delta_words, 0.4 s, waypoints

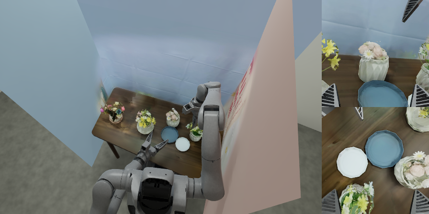R 218 1164 606, -15 99 -6, -47 -2 88, 119. L 21 1270 521, 52 30 80, 85 -16 -50, 119. Camera 1384, 2 85 52, 100 -2 0

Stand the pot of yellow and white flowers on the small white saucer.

R left 53 down 28 away 75 tipnear 5 cw 9 tipleft 9 close 1 L right 131 down 36 near 2 tipaway 4 cw 17 tipleft 4 close 1
